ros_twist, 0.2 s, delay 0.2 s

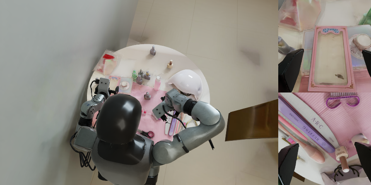R 243 -156 99, 5 -6 -100, 74 67 -1, 75. L 325 177 78, 86 -3 -51, -3 -100 0, 81. Camera -82 -69 897, 44 9 -90, 21 -98 0

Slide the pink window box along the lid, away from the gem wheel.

right_twist: {linear: {x: 0.000, y: 0.000, z: 0.000}, angular: {x: 0.00, y: 0.00, z: 0.00}}
right_gripper: {position: 0.076}
left_twist: {linear: {x: 0.009, y: 0.001, z: -0.080}, angular: {x: 0.00, y: 0.00, z: 0.00}}
left_gripper: {position: 0.082}
